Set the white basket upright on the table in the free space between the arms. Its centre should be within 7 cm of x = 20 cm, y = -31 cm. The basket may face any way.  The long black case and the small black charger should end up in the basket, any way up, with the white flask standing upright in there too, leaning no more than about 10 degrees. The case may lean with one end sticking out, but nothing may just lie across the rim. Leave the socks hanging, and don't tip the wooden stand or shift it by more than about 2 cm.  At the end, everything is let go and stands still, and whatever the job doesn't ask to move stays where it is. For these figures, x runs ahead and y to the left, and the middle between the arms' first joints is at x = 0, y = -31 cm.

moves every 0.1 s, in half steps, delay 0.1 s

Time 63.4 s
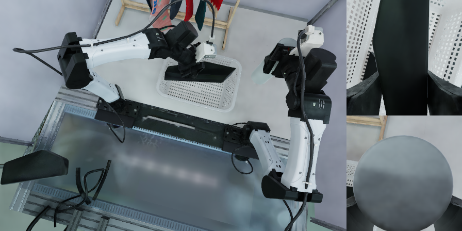C575 R587645342510538592599500490070 L522678345571570501504497400056

L519474528508484490490
L516478523508486492490
L514478523508488492490
L513480519509490494490
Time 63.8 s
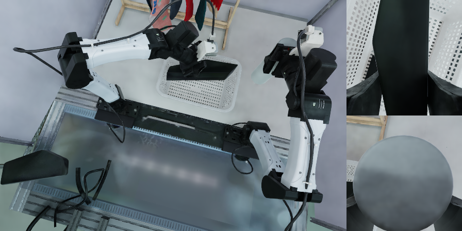C575 R587645342509538592599500490070 L523677346572569504508498400056

L512482514507492494490
L508484508503496495490
L507486504
L504490501
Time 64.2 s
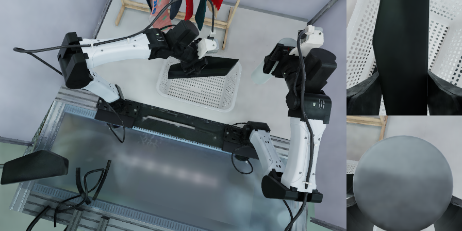C575 R587645342509538592599500490070 L524676349573567510513500401056

L503496497
L499500496
L499502496
L499502496
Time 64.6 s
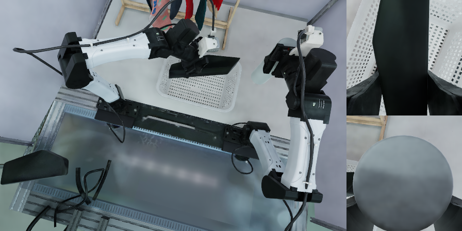C575 R587645342509539592599500490070 L525674349574566510513501401056

L499502496
L499502496
hold
L499502496
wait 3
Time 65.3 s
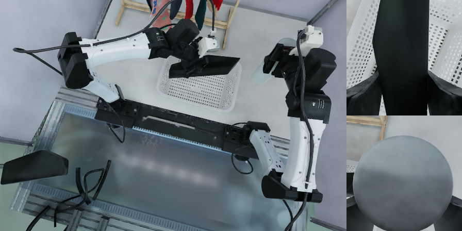C575 R587645342509538592599500490070 L525674349574566510513500401056

hold
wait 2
L500528500
L502554501
L500592502500498502490
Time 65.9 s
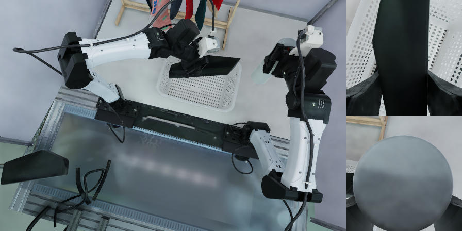C575 R587645342509538592599500490070 L525675349575566509512500401056

L498622500
L500624502
L503610505503496497490
L510586508506496492490
